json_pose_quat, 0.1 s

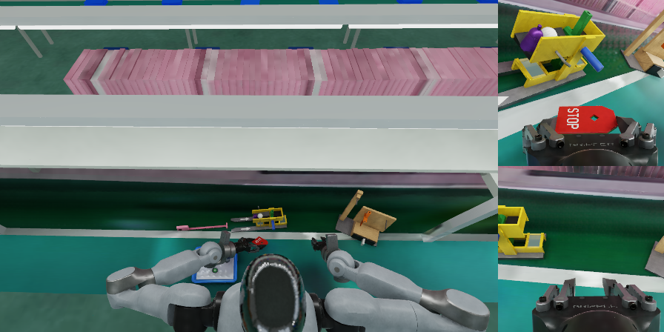R 348 -261 168, 61 4 -79, 10 -100 2, 38. L 353 12 77, 37 -75 -55, -54 -66 53, 82. Camera -81 37 1383, 57 3 -82, 2 -100 -2
{"right": {"position": [0.348, -0.261, 0.168], "rotation": [0.007, -0.945, -0.049, -0.324], "gripper": 0.038}, "left": {"position": [0.353, 0.012, 0.077], "rotation": [0.370, 0.861, -0.184, 0.295], "gripper": 0.082}}

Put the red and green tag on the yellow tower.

{"right": {"position": [0.352, -0.232, 0.170], "rotation": [0.017, -0.944, -0.077, -0.319]}, "left": {"position": [0.357, 0.012, 0.078], "rotation": [0.388, 0.868, -0.154, 0.269], "gripper": 0.077}}
